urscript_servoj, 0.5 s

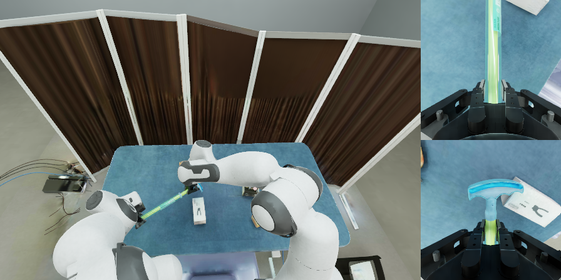R joints 22 23 18 -117 16 138 34, 434 160 117, -18 24 -95, -79 -61 0, 16. L joints 21 -26 11 -175 -25 149 60, 275 367 117, 18 -23 -96, -80 -61 0, 26. Camera -74 60 1081, 67 -1 -74, 3 -100 3
servoj([0.3819, 0.3933, 0.3080, -2.0423, 0.2740, 2.4015, 0.5937]) # right
rq_move(207) # right
servoj([0.3669, -0.4523, 0.1883, -3.0506, -0.4307, 2.6031, 1.0462]) # left
rq_move(176) # left

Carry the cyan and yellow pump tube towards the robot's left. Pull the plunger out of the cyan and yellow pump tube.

servoj([0.3003, 0.4079, 0.2638, -2.0045, 0.2763, 2.3433, 0.4747]) # right
rq_move(255) # right
servoj([0.3598, -0.4470, 0.1959, -3.0492, -0.4313, 2.6060, 1.0445]) # left
rq_move(254) # left
